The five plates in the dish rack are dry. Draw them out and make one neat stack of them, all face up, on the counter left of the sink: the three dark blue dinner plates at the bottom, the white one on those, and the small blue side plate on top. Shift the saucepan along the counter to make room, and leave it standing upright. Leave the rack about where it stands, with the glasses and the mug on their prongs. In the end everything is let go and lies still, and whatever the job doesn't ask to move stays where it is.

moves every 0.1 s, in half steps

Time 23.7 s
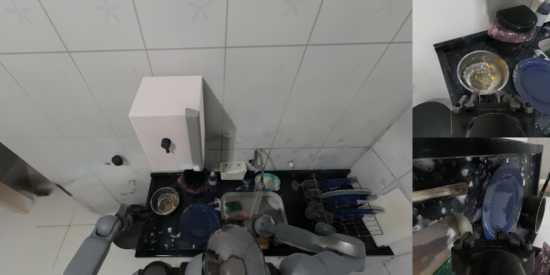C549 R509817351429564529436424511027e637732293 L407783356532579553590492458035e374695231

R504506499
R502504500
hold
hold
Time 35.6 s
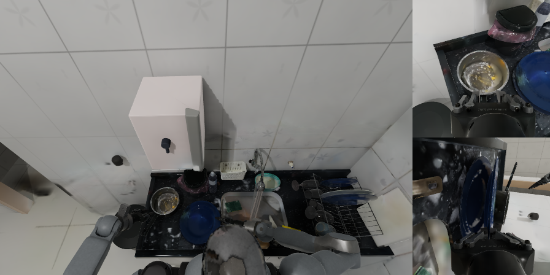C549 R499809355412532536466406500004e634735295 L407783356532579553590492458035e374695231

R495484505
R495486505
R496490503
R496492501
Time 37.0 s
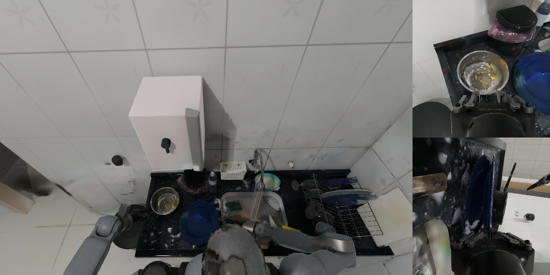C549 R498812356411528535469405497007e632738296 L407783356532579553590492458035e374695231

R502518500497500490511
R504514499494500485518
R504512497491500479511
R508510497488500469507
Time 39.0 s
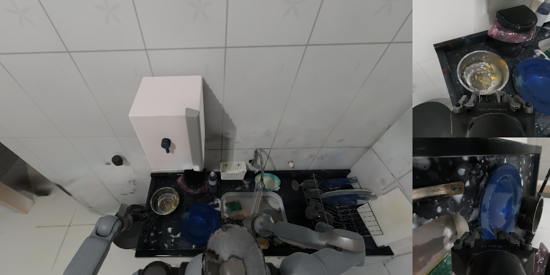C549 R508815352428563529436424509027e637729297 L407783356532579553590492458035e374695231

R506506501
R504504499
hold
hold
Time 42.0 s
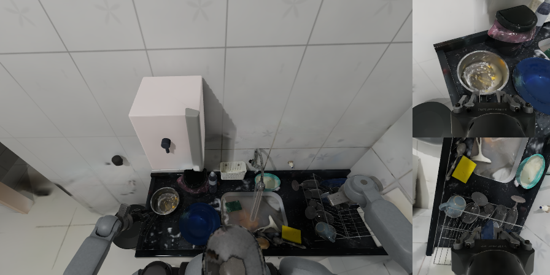C549 R643735351520595525475480595027e637653245 L407783356532579553590492458035e374695231

R616450532485538478500e483428597
R615462530483538476500
R607476529483534478500
R600484532485532480500e462442616
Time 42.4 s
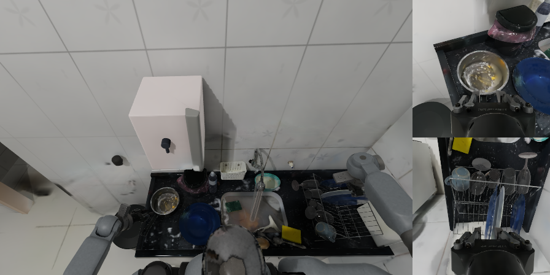C549 R665729357539592506499494600027e633641264 L407783356532579553590492458035e374695231

R574490524488524486500e455446595
R553488515492514487500
R523494509497506494500
R505498505e491492509
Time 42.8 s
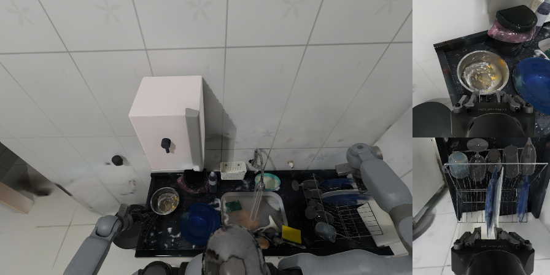C549 R674727359545589497508499600027e628635277 L407783356532579553590492458035e374695231

Re492492503
hold
hold
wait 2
R504510499500500500493
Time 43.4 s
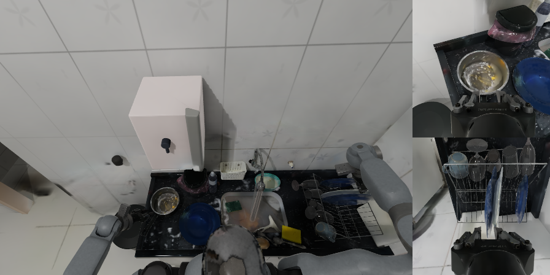C549 R674727360545589498508499600026e627634277 L407783356532579553590492458035e374695231

R510518499500500500493
R518534496500498500492
R522542495500498500495e497500510
R517544494e496498515
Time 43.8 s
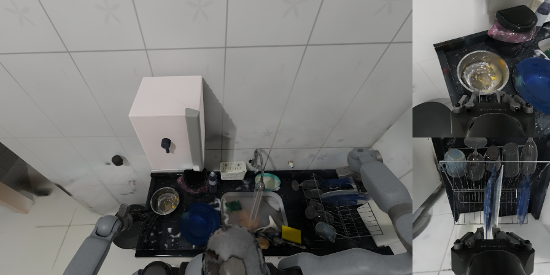C549 R678734360545589499506498600018e628636278 L407783356532579553590492458035e374695231

R517536494
R518536497
R518538496
R518536496
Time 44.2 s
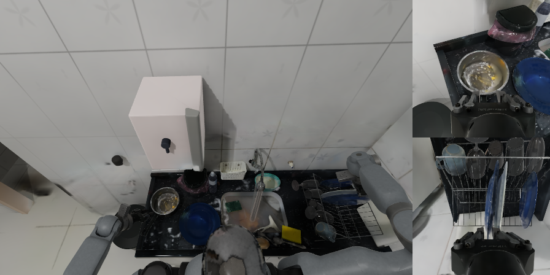C549 R681741359545589498506499600017e629637281 L407783356532579553590492458035e374695231

R516534498
R514524498
R510516497
R504508499500500500483
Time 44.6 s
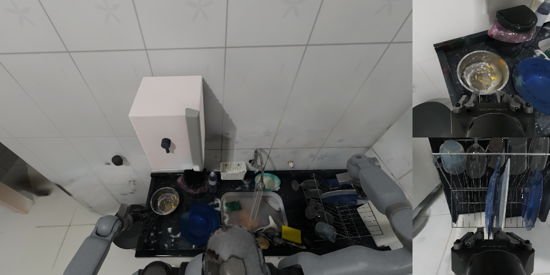C549 R683745359545589498506499600013e631639282 L407783356532579553590492458035e374695231

R502504500500500502483
R500502500500500500492
R499502494
R499502494
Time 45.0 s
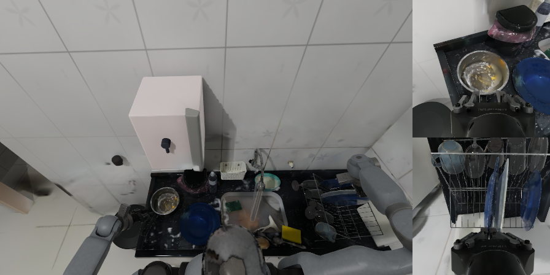C549 R683745360545589499506498600004e631640282 L407783356532579553590492458035e374695231

R499502496
R499500496
R499500496
R499502496
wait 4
R501492496
R501482494
R499458492
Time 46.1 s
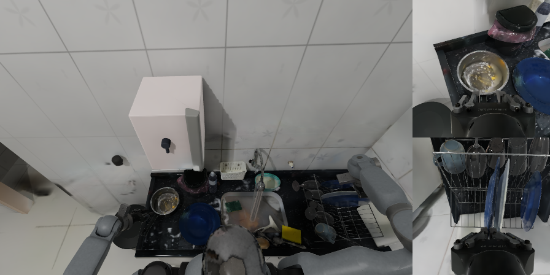C549 R683744357544590497507500600004e630639280 L407783356532579553590492458035e374695231

R497434494
R487410496
R477396493
R455394496506498499497
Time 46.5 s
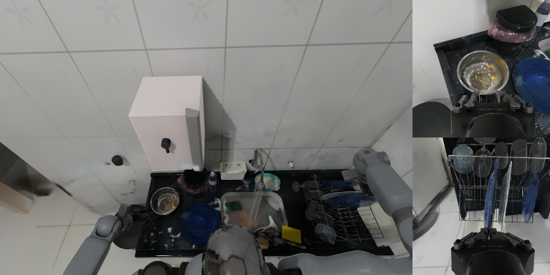C549 R679728352544590495508502600004e626632274 L407783356532579553590492458035e374695231

R439396500508498499497
R408420509508498497497e432438477
R389438516508498497497e422436489
R377462513504496497497
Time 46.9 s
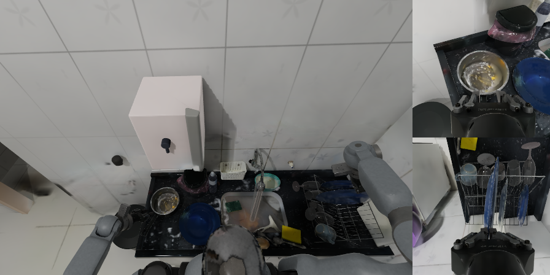C549 R659716351543590495509501600004e614622270 L407783356532579553590492458035e374695231

R371474516504496497497
R366490523504494497497e435460509
R368498525506494497497e430460518
R390506522508486499497
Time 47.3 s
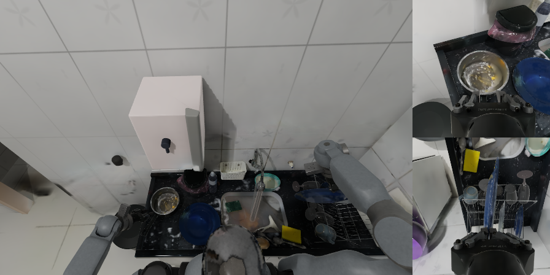C549 R632716352543590497507500600004e603615271 L407783356532579553590492458035e374695231

R408510521512478500497
R434514519519468503497
R454514519523456507497
R468522515526452511497
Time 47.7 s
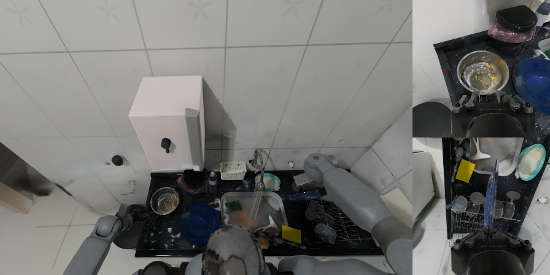C549 R620721354539591517483489598004e607618261 L407783356532579553590492458035e374695231

R473530510526452511497
R478542505524452513497
R478550503520450513497
R477558497520450513497
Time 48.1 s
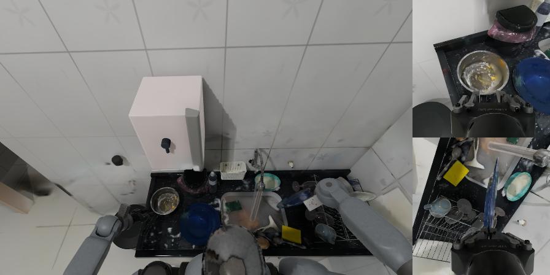C549 R617731354521589540450475583004e619630243 L407783356532579553590492458035e374695231

R477562493520452513497
R475570477518452516497
R473572465516452516497
R466574442513456518497
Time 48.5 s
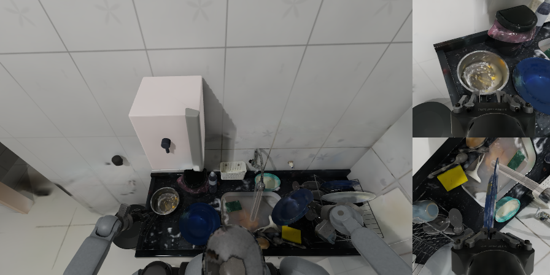C549 R613748346496585552426463556004e623643227 L407783356532579553590492458035e374695231

R460574429511458521497
R448572420509464523497
R438566420506468525497
R416562431504468530497
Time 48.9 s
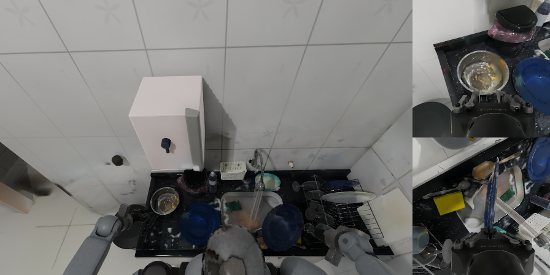C549 R601764329469581550419450532004e622650219 L407783356532579553590492458035e374695231

R403558445504470532497e528510526
R389552471507472533497e554520555
R381554485507474533497
R372548510509478533497
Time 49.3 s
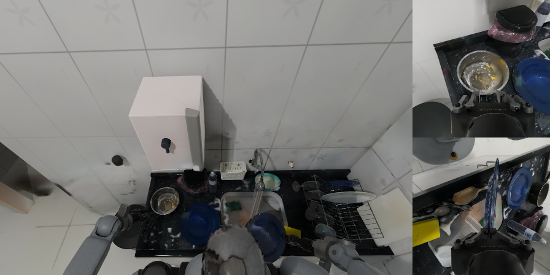C549 R579777322444570544427433514004e633657230 L407783356532579553590492458035e374695231

R370542524508480531497
R370536539508482531497e579598614
R372536548508486531497e566608624
R372536552506488527497
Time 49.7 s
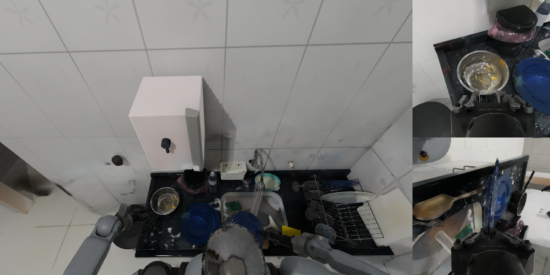C549 R554787330428556540440420503004e647678251 L407783356532579553590492458035e374695231

R374534554504490526497
R379528558504494526497
R385526557503494524497
R392524554503496522497
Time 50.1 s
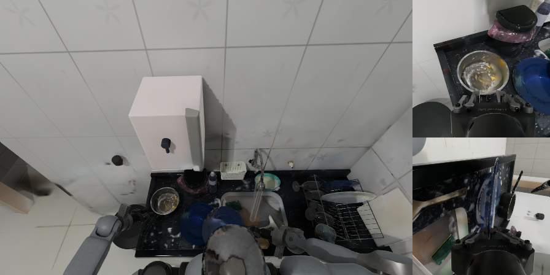C549 R531796340419545537452412501004e649703273 L407783356532579553590492458035e374695231

R396520553503498520497
R398520551503496518497
R398518551503496520497e457606557
R405514556503498520497e452602545
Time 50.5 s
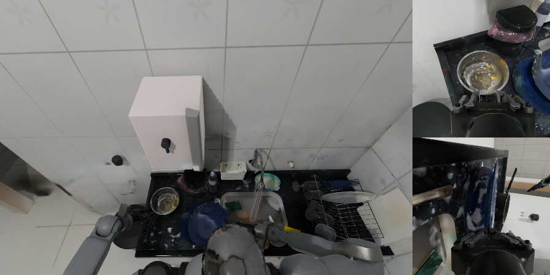C549 R511803348414536535461408500004e643723287 L407783356532579553590492458035e374695231

R411514553503500518497
R433504542502500514497
R454494531504500512497
R477486521503500508497
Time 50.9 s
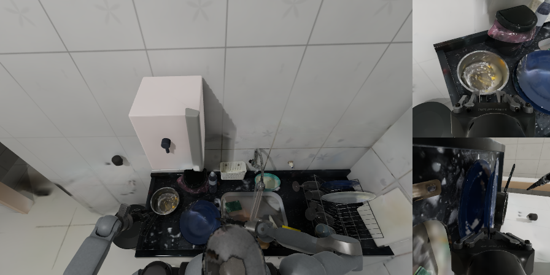C549 R500808354412532535466406501004e635734293 L407783356532579553590492458035e374695231

R488480516503500508497
R494478513505500505497
R494476513505500505497
R491476511503500506497
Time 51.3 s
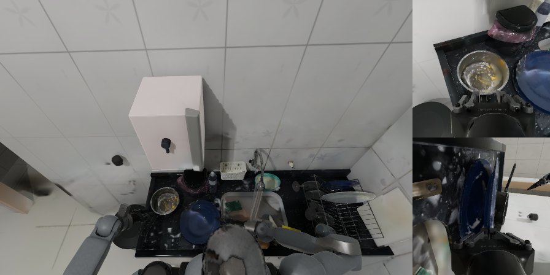C549 R500808354412532535466406501004e635735294 L407783356532579553590492458035e374695231

R491476511503500508497
R493480509503500506497
R497490505
R501496504
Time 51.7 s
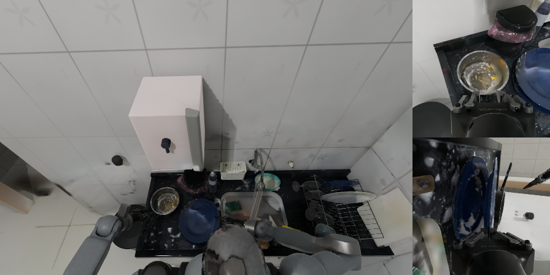C549 R499806355411529535468405500004e635735294 L407783356532579553590492458035e374695231

R500496502
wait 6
R500514498
R501528494498502500497
R501538494498502498508
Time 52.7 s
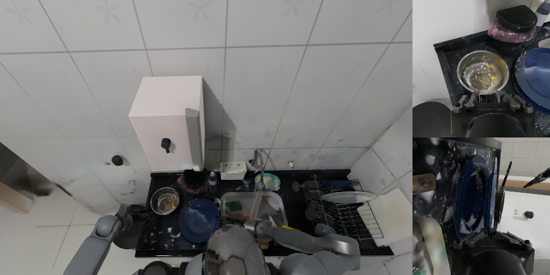C549 R499807356411529536469405500004e634736294 L407783356532579553590492458035e374695231

R501538492
R499526496497500496514
R501520496495500493509
R501520496494500485517
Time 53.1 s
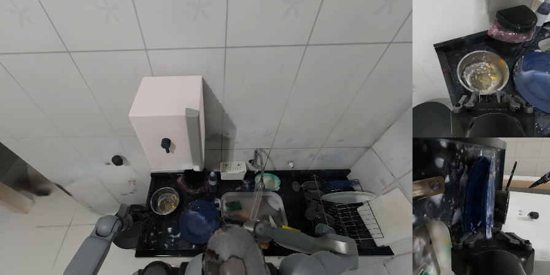C549 R499811355412533536466406502016e633737295 L407783356532579553590492458035e374695231

R501514496493500481512
R503512493488500473508
R507514493485500464500
R507506493487498463500
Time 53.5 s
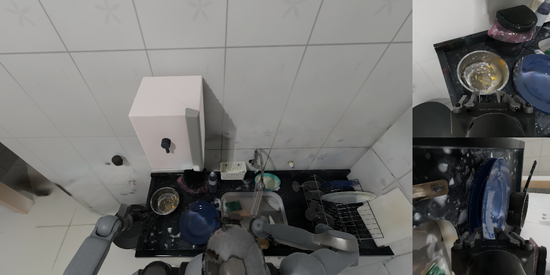C549 R500814355422554532446416510026e634734297 L407783356532579553590492458035e374695231

R507502495487498467500
R519502489493498481500e502496500
R528500486499498494500e515492478
R542514482
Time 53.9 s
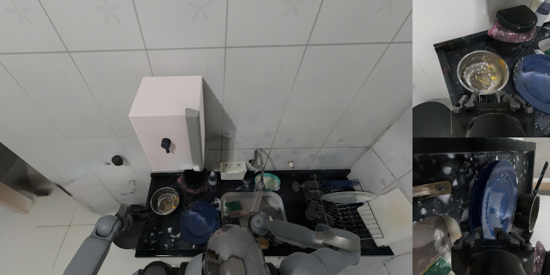C549 R504813353428563529438423513027e635732298 L407783356532579553590492458035e374695231

R542514482
R532512485
R524514486
R517516490
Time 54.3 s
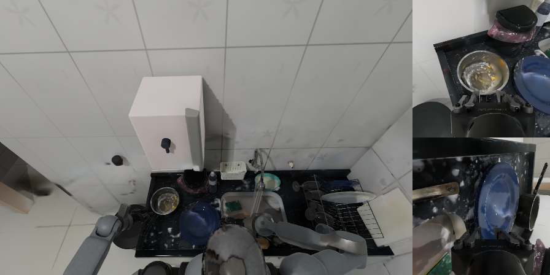C549 R508812352427562529438422512027e638729295 L407783356532579553590492458035e374695231

R513518492
R509518493
R511518492
R511518492
R511518492
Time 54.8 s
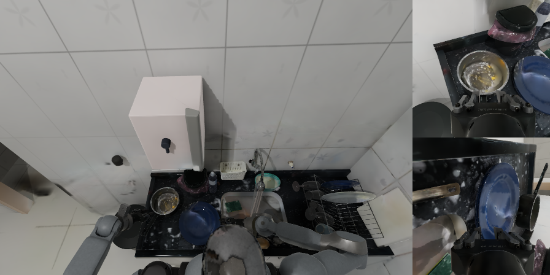C549 R508813351428563529438423512027e638729294 L407783356532579553590492458035e374695231

R509516495
R506510497
R504506497
hold
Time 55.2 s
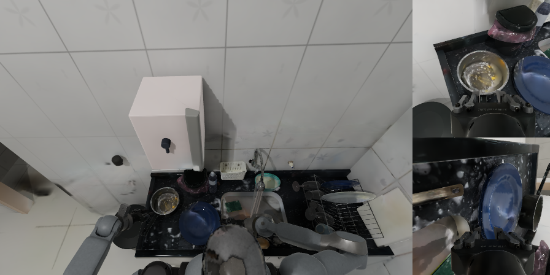C549 R509814351428564529437423513027e638729294 L407783356532579553590492458035e374695231

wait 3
R518490499498504498500
R534478497498508498500
R566448495496514499500
R591430489493518497500
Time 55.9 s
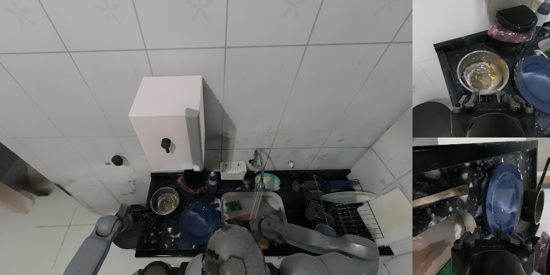C549 R520809349432566531437425522027e643720287 L407783356532579553590492458035e374695231

R610422493493522495500
R612418494493522495500
R615420496495522493500
R615422500495524493500
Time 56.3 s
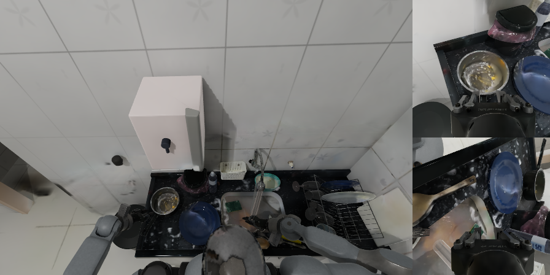C549 R544794348441572538439430537027e650698269 L407783356532579553590492458035e374695231

R615424500493524491500
R618424504494524489500
R618422506494526489500
R620422503492526487500e467396424
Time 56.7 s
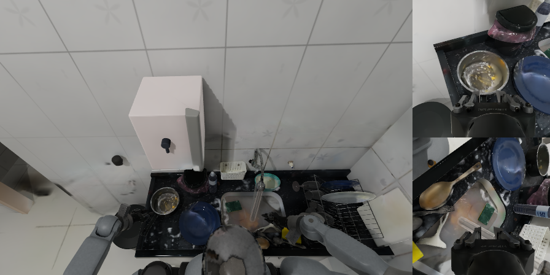C549 R569780347455578542443438554027e647678250 L407783356532579553590492458035e374695231

R618420506494526485500e461400435
R619426501492526483500
R616426506492526483500
R621422515493526479500
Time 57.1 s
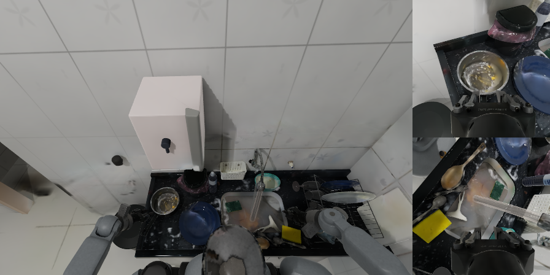C549 R594766347473587542448450569027e640663238 L407783356532579553590492458035e374695231

R622420517493526479500
R620418521493528479500e479460491
R621418525491530477500e487464510
R620422523486532476500
